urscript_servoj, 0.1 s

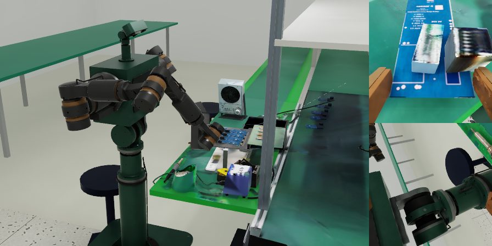R joints 8 79 121 76 19 69 -38, 319 -56 208, -61 68 -41, 13 -42 -90, 72. L joints 140 56 -81 -140 -17 33 6, 221 403 56, 64 -43 -63, -56 -83 -1, 48. Camera 867 -1612 857, -33 88 -34, 94 35 0
servoj([0.1344, 1.3807, 2.1116, 1.3305, 0.3308, 1.2049, -0.6565]) # right
rq_move(1) # right
servoj([2.4512, 0.9725, -1.4130, -2.4512, -0.3048, 0.5695, 0.0990]) # left
rq_move(85) # left

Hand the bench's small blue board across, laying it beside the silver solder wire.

servoj([0.1298, 1.3850, 2.1116, 1.3336, 0.3312, 1.2019, -0.6584]) # right
servoj([2.4488, 0.9762, -1.4013, -2.4205, -0.2983, 0.5341, 0.1037]) # left
rq_move(122) # left
